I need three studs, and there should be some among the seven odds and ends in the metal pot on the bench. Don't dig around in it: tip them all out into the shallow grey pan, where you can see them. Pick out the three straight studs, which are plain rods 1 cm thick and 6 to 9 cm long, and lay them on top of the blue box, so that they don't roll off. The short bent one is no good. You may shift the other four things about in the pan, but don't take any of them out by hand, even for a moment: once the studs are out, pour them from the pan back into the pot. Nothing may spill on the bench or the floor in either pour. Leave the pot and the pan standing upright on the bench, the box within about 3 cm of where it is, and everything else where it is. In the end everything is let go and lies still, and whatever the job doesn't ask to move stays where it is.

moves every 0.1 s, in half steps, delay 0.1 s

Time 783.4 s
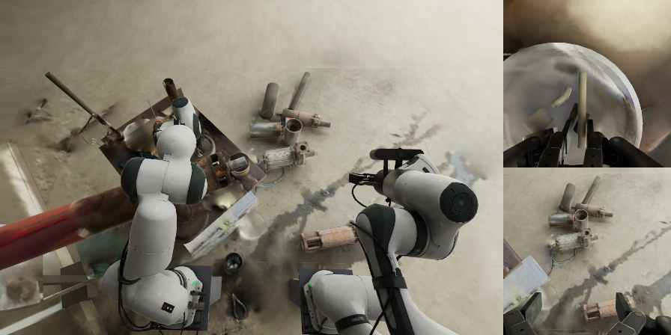C565 R593677328501587550600501496089e574634176 L427774411498600500505500600023e442645310

L503502505
L499502504501500498478
L499500502500500500478
L498500499500500500482
L501500498500500500491
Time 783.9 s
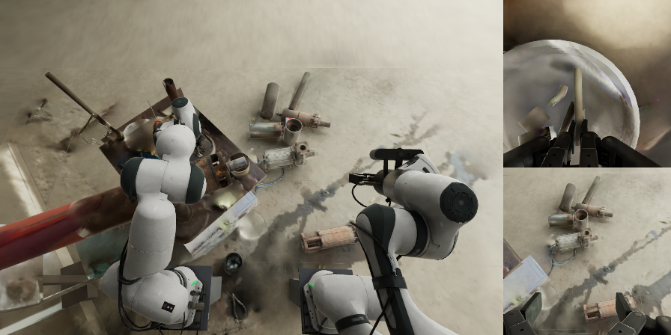C565 R593677328501587550600501496089e574634176 L427775412499600501505499600009e441646311

L501500498500500500493
L501500498500500500493
L501500498500500500493
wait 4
L500488497
L500478497
L500458497
L500440497
L500444494
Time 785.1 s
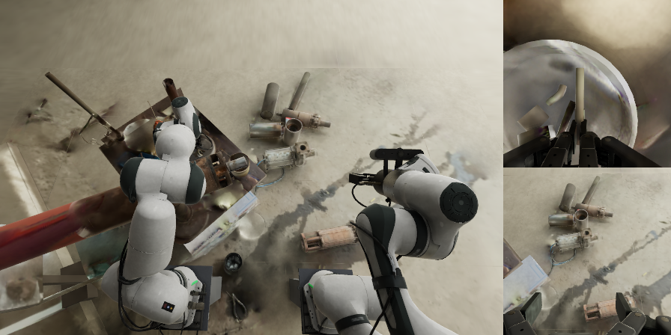C565 R593677328501587550600501496089e574634176 L428774413500600502505498600008e441645311

L496454489
L493470484495500503493
L491480479495500503493
L491486482495500503493
L496490486
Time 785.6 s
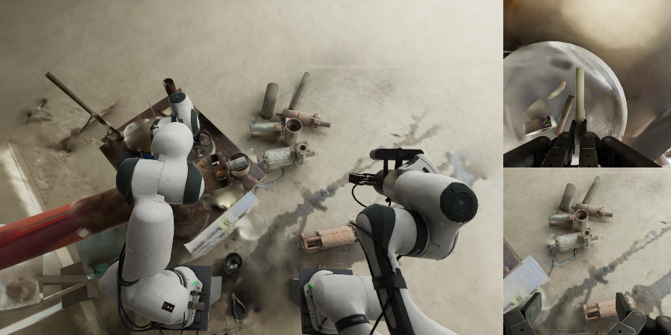C565 R593677328501587550600501496089e574634176 L428768413501600502505498600008e440643309

L499494489
L501498493
hold
hold
hold
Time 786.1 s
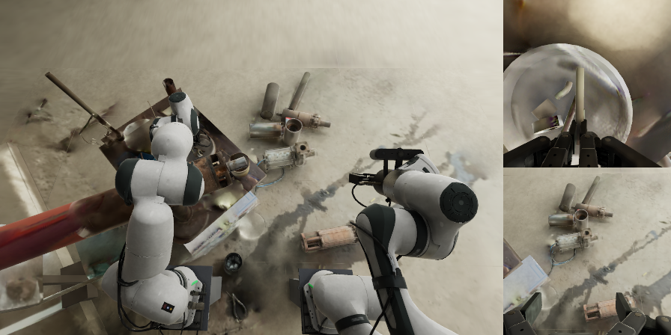C565 R593677328501587550600501496089e574634176 L428767412500600500505500600008e441641308

L499500504
L499500504
L499500504
L499500504
L499500504
L499500504
L499500504
L499500504
L499500504
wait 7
L508510509
L514518517
L520528522
L525538526
L522544524
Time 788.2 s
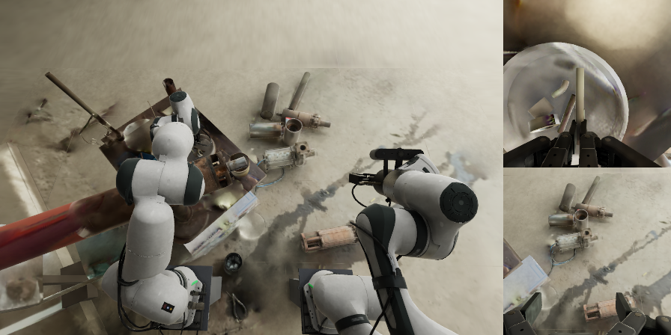C565 R593677328501587550600501496089e574634176 L428767413499600501505499600008e441642309

L519544521
L514540517
L511534515
L510526513
L508520512
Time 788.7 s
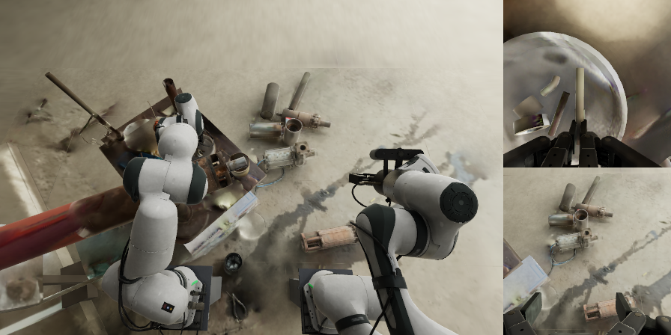C565 R593677328501587550600501496089e574634176 L430772415498600500505500600008e442647311

L509516511
L508514509
L509514508500498497517
L508512506500498497517
L506510505500500497516
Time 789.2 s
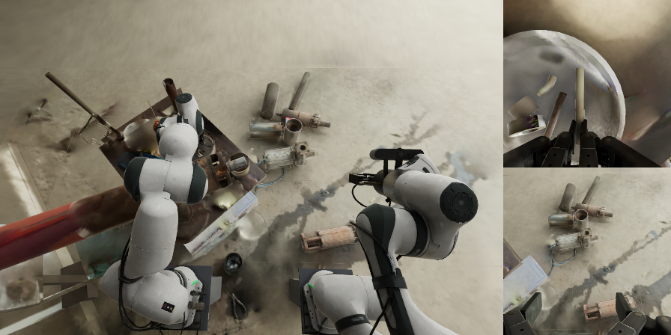C565 R593677328501587550600501496089e574634176 L430774416498600500505500600013e442648312

L506506502500500497506
L504502501
hold
hold
hold
